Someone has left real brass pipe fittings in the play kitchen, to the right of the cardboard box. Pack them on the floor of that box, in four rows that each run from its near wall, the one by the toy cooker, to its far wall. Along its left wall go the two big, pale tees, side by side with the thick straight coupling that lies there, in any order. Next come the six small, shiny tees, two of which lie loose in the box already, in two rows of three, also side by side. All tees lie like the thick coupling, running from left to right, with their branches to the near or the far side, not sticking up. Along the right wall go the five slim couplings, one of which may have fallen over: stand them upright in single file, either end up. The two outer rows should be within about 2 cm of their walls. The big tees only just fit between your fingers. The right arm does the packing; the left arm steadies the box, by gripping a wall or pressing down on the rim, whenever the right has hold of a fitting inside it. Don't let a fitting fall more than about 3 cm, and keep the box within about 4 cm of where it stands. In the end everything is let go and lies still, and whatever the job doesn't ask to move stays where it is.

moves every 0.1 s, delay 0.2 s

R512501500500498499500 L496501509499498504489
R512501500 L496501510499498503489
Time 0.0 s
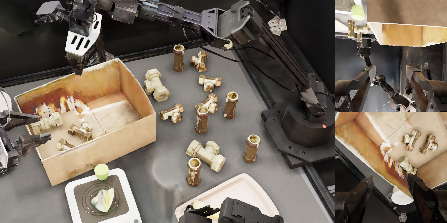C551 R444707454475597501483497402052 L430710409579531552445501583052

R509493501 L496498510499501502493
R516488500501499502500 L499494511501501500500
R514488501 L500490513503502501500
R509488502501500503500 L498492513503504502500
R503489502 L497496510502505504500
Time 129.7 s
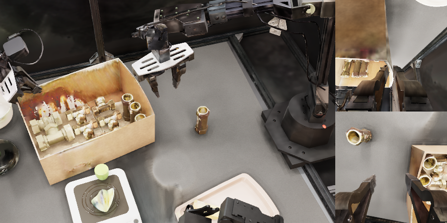C551 R505725446501600500414501449046 L415729454560573534451500587005

R544517491499497501500 L497507497
R536513493 L497507497
R521510495 L497506498
R509507497 L497506498
R503506499 L497506498
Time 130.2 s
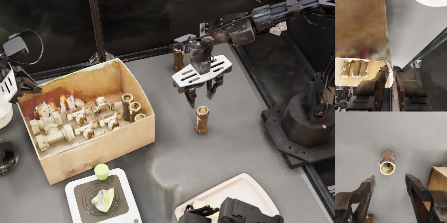C551 R521729444498600500416498446046 L415729454560573534451500587005

R502505499 L497507497
R501505499 L497507497
R501505499 L497506498
R501504499 L497506498
R500503500 L497506498
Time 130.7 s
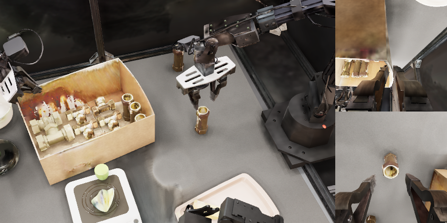C551 R521730443499600500416499446046 L415729454560573534451500587005

L497507497
L497507497
L497506498
L497506498
L497506498
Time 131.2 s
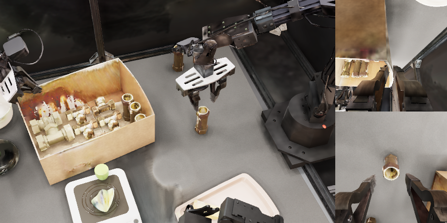C551 R521731443499600499416499446046 L415729454560573534451500587005

L497507497
R500509500 L497507497
R500519500 L497506498
R501525500 L497506498
R501527500 L497506498
R501517500 L497507497
R501509501 L497507497
R501503501 L497506498
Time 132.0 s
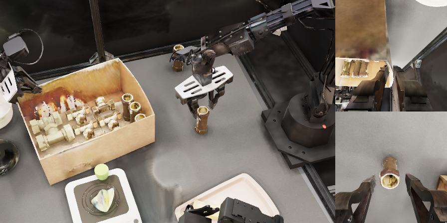C551 R521739443499600499416499445046 L415729454560573534451500587005

R502501501 L497506498
R502501501500500499460 L497506498
R502501501500500499460 L497507497
R502501501500500499467 L497507497
R501501501500500499471 L497506498
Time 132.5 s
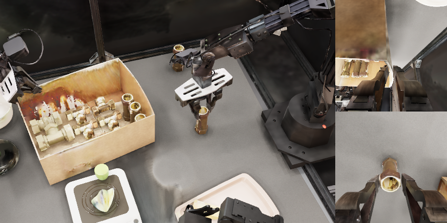C551 R521740443499600499416499445030 L415729454560573534451500587005

R501501501500500499471 L497506498
R501500501500500500471 L497506498
R501499501 L497507497
L497507497
R501492501 L497506498
R501485500 L497506498
R499474500 L497506498
R495466500 L497507497
R493468500500500503490 L497507497
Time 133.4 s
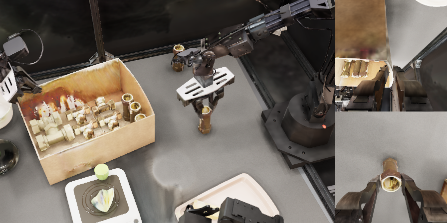C551 R523737443503600499416502445030 L415729454560573534451500587005

R494473499500500503490 L497506498
R494482499500500503490 L497506498
R494487499500500504490 L497506498
R494491499500500504490 L497507497
R494492499500500504490 L497507497
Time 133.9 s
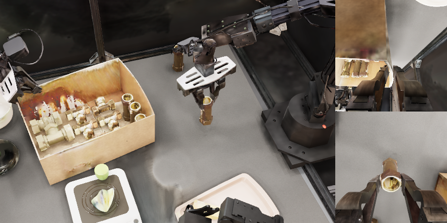C551 R523730444503600499416502446030 L415729454560573534451500587005

R494492499500500503490 L497506498
R494493498500499503490 L497506498
R495494499 L497506498
R497496499 L497507497
R498498499 L497507497
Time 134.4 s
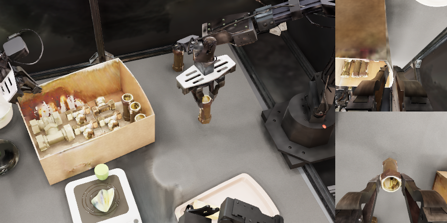C551 R522728444501600499416500446030 L415729454560573534451500587005

L497506498
L497506498
L497506498
L497507497
R495489501500500502490 L497507497
R491477503501500504490 L497506498
R475462508501500507490 L497506498
R462454513502500509490 L497506498
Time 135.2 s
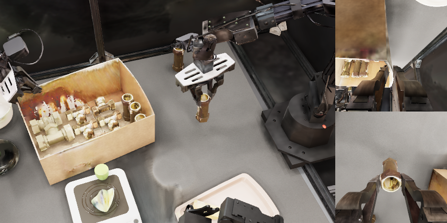C551 R519723444497600499416497445030 L415729454560573534451500587005

R448456519502501510490 L497507497
R440463524502502508490 L497507497
R434470528502502505490 L497506498
R432473528501501503490 L497506498
R433477527501503498490 L497506498
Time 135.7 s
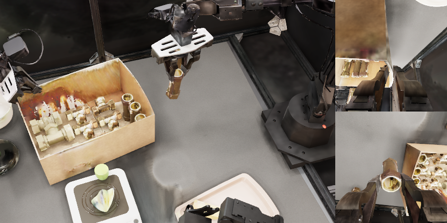C551 R494705450483599501418487444030 L415729454560573534451500587005

R435479527501505495490 L497507497
R444493524501505493490 L497507497
R454506521501505493490 L497506498
R469528517501506491490 L497506498
R480544513501506489490 L497506498
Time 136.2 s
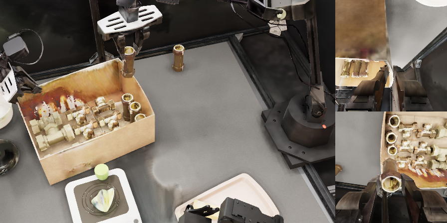C551 R470701458490599503416493447030 L415729454560573534451500587005

R491558510501506487490 L497507497
R498565507500506486490 L497507497
R501560504500505491490 L497506498
R502553504501503496490 L497506498
R503538503 L497506498
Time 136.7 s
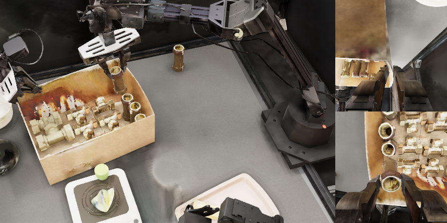C551 R464728459508600503413509451030 L415729454560573534451500587005

R504528503 L497507497
R504518502 L497507497
R504512503 L497506498
R504507504 L497506498
R504503504 L497506498
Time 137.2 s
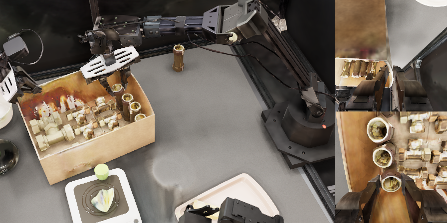C551 R464738459508600504413509452030 L415729454560573534451500587005

R504501503 L497507497
R504500503 L497507497
R503500503 L497506498
R503500504 L497506498
R503499503 L497506498
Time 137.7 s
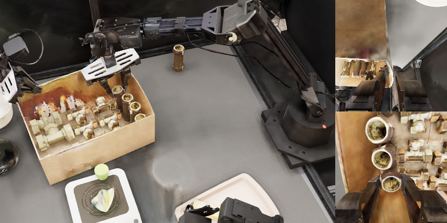C551 R465738459508600504413509452030 L415729454560573534451500587005

R502499503 L497506498
R502500503 L497507497
R502499502 L497507497
R502499502 L497506498
R501499502 L497506498
R501499502 L497506498
R501499502 L497507497
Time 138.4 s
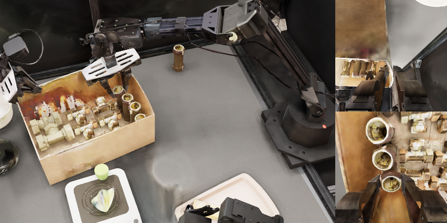C551 R465739460509600504412510453030 L415729454560573534451500587005

R501499502 L497507497
L497506498
L497506498
L497506498
L497506498
L497507497
R499500500500500500514 L497507497
R499500499500500500508 L497506498
R499500499500500500506 L497506498
L497506498
L497507497
L497507497
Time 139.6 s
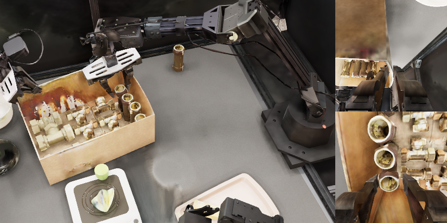C551 R466739460509600504412510453037 L415729454560573534451500587005

R497489498 L497506498
R495478497 L497506498
R495460498501501502500 L497506498
R496448497501501503500 L497507497
R504446503503501504509 L497507497
R511448510505502506509 L497506498
R521461521506503508506 L497506498
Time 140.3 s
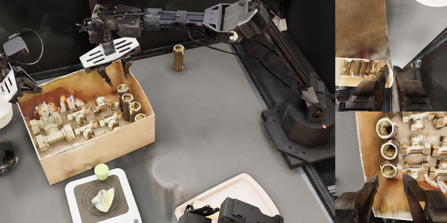C551 R467722462509599506411511456042 L415729454560573534451500587005

R532475531506504508500 L497506498
R540492541507504508500 L497507497
R545503546508505508500 L496507497
R547509547508504508500 L497506498
R548513546508504508500 L497506498
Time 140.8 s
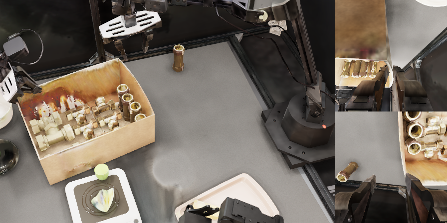C551 R480715477500599515407506464046 L415729454560573534451500587005

R547514546506502507500 L497506498
R547516545505501505500 L497506498
R539523538503500503500 L497506498
R530529529 L497507497
R516533515 L497507497
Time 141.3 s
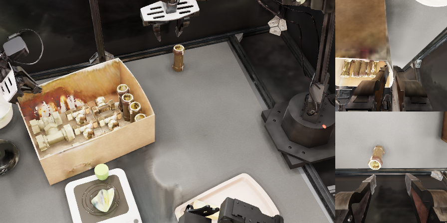C551 R502721500492597524404500471046 L415729454560573534451500587005

R506533505 L497506498
R499523499499497500500 L497506498
R498515497499497499500 L497506498
R498510497 L497507497
R498509497 L497507497
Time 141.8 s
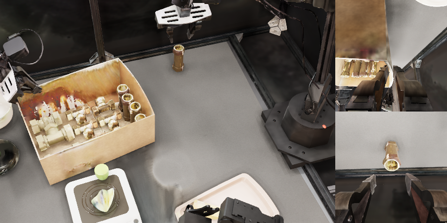C551 R505728504491596525404498471046 L415729454560573534451500587005

R498509497 L497506498
R498509497 L497506498
R498507497 L497506498
R499505497 L497507497
R499502498 L497507497
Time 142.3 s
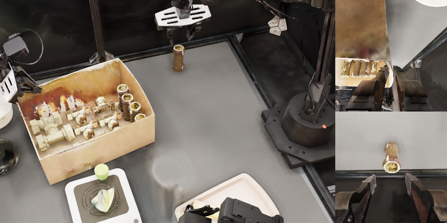C551 R505730503491597524405499470046 L415729454560573534451500587005

R499501499 L497506498
L497506498
L497506498
L497507497
L497507497
R499509499 L497506498
R499519499 L497506498
R499525500 L497506498
R500526501 L497507497
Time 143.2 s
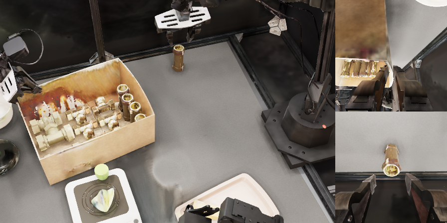C551 R505733503491597523405499469046 L415729454560573534451500587005

R500517500 L497507497
R501508501 L497506498
R501502501 L497506498
L497506498
L497507497
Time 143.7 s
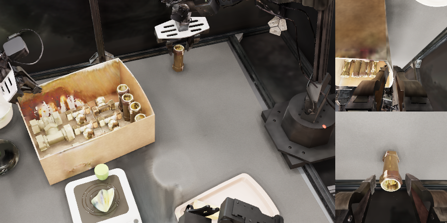C551 R505740503491597523405499468046 L415729454560573534451500587005

L497507497
R501500501500501500460 L497506498
R500499501500500500460 L497506497
R500499500500500500467 L497506498
R500500500500500500473 L497506498
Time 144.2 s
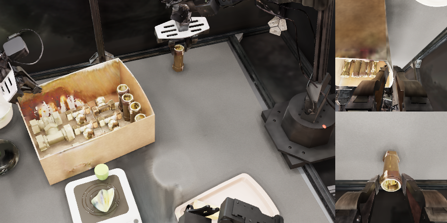C551 R505740503491597524405499469028 L415729454560573534451500587005

R500499500500500500473 L497506498
R500499501501500500473 L497507497
L497507497
R500498501 L497506498
R500491500 L497506498
R500484500 L497506498
R499474500 L497506498
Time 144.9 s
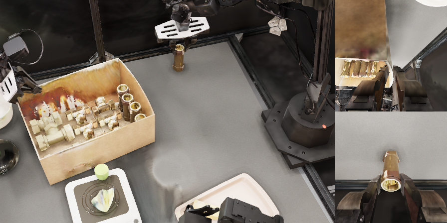C551 R506740503493597524405500469028 L415729454560573534451500587005

R496464501 L497506498
R495465501 L497507497
R494470501501499503490 L497507497
R494479501 L497506497
R495486501 L497506498
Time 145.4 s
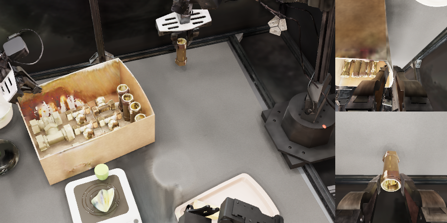C551 R507731503494597523405501470028 L415729454560573534451500587005

R495489501 L497506498
R495489501 L497506498
R495489501 L497506498
R495489501 L497506498
R496492501 L497507497
R497495500 L497507497
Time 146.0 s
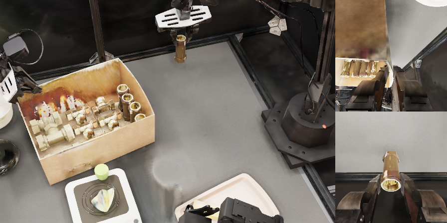C551 R506729503493597523405500470028 L415729454560573534451500587005

R499498500 L497506498
L497506498
L497506498
L497507497
L497507497
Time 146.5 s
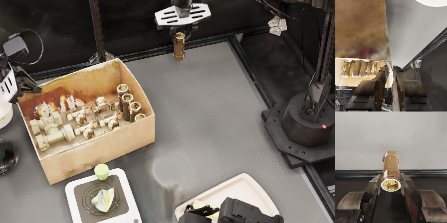C551 R505728503491597524405499469028 L415729454560573534451500587005

R492494495 L497506498
R484489489 L497506498
R469479478500499499490 L497506498
R460473471501497497490 L497507497
R454469467501495495490 L497507497
R453468465501493494490 L497506498
R453465466501493494490 L497506498
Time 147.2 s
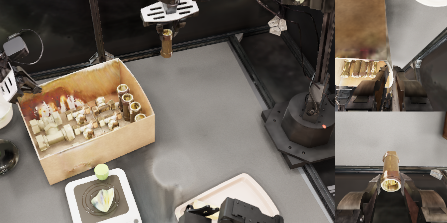C551 R490715492491597525407501463028 L415729454560573534451500587005

R454463467502493494490 L497506498
R455463468502494494490 L497507497
R456464469502495494490 L497507497
R460478471501497495490 L497506498
R465491474500499497490 L497506498
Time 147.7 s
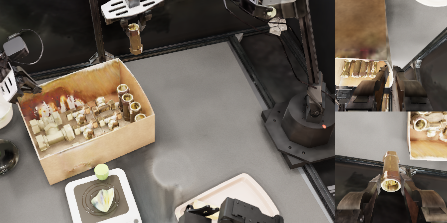C551 R471698478494596526411507454028 L415729454560573534451500587005

R472513481 L497506498
R479530486 L497507497
R487551493 L497507497
R492566497 L497506498
R498573499 L497506497
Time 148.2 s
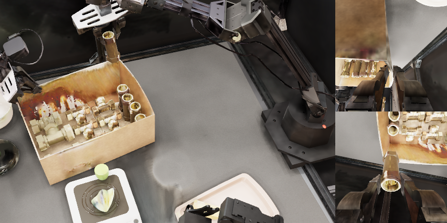C551 R459703469495596526412509453028 L415729454560573534451500587005

R502567500 L497506498
R505554502 L497506498
R506543503 L497506498
R506529505 L497507497
R506520506 L497507497
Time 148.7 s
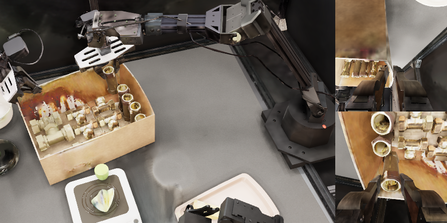C551 R459732467497597526413510452028 L415729454560573534451500587005

R506514506 L497506498
R506511506 L497506498
R505506506 L497506498
R505502506 L497507497
R505502506 L497507497
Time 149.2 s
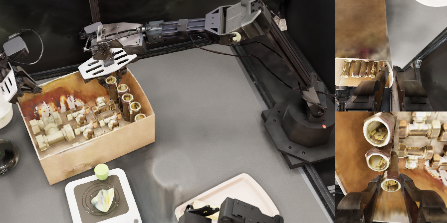C551 R459738467496597525413509451028 L415729454560573534451500587005

R505501506 L497506498
R505501506 L497506498
R505501506 L497506498
R503499505 L497507497
R503499504 L497507497
R502500504 L497506498
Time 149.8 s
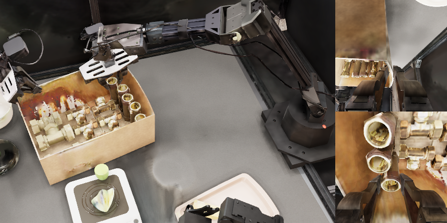C551 R460739468496597526413509452028 L415729454560573534451500587005

R502499503 L497506498
L497506498
L497507497
L497507497
L497506498
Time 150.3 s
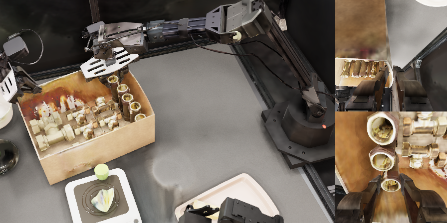C551 R461739469497596526412510453028 L415729454560573534451500587005

L497506498
L497506498
L497507497
L497507497
L497506498
L497506498
L497506498
R499500499501500500514 L497506498
R499499500501500500510 L497506498
R499500499500500500508 L497507497
L497507497
L497506498
L497506498
R498489500 L497506498
R496476499 L496507497
R498457498 L496507497
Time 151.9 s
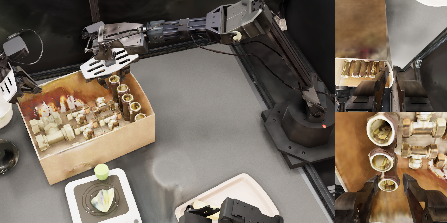C551 R461738468497596526412510454037 L415729454560573534451500587005

R501442497498499501500 L497506498
R514442496496498501500 L497506498499501501526
R527449496495498501500 L497506498499501501526
R547466496494499500500 L497505498499500501519
R563482495493499499500 L499500500
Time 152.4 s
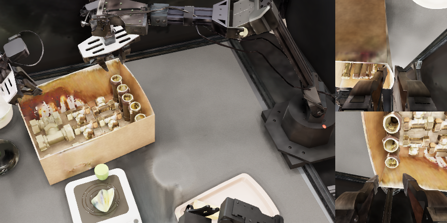C551 R467714468497597522412508454037 L414731453559574532453500588029

R567495495493499499500 L499487500
R566503495493499499500 L497474500
R554508495495498498500 L490459497
R544509495497498498500 L483449496
R525509496498498498500 L481454495
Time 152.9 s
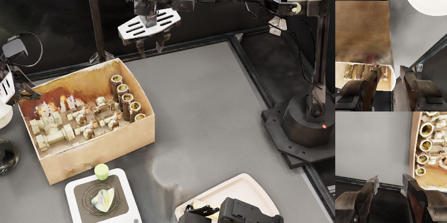C551 R491709468497599515411504454037 L413727451559575530452502588030

R511510497 L481463496
R502510499 L489477498
R500509498 L495485501
R500509499 L500490503
R500509499 L501491504
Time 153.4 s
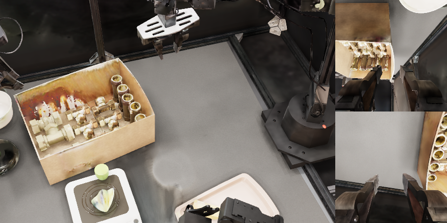C551 R498709467497599514412503453037 L406716448558575531453501588030

R499507499 L501491505
R499506499 L501491505
R500506500 L501493503
R500504500 L501495502
R500502500 L500498501
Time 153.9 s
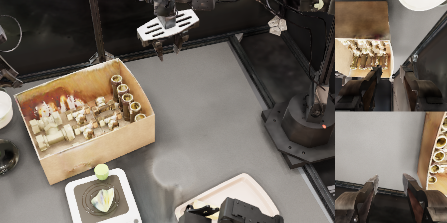C551 R498711467498599513412504452037 L406714449559574532452500588030

hold
hold
hold
hold
hold
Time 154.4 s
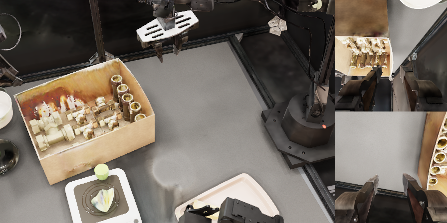C551 R498711467498599513412504452037 L406713449559574532452500588030

hold
hold
hold
hold
hold
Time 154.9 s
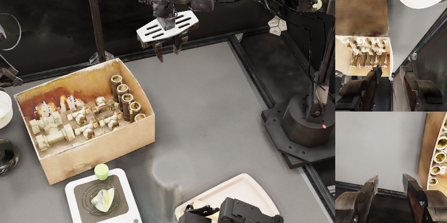C551 R498711467498599513412505452037 L406713449559574533452500588030

hold
hold
hold
hold
hold
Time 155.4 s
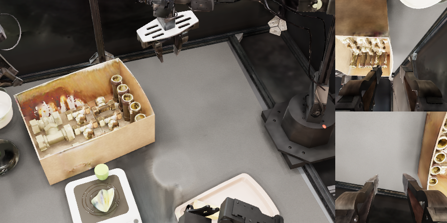C551 R498711467498599513412505452037 L406713449559574533452500588030

done
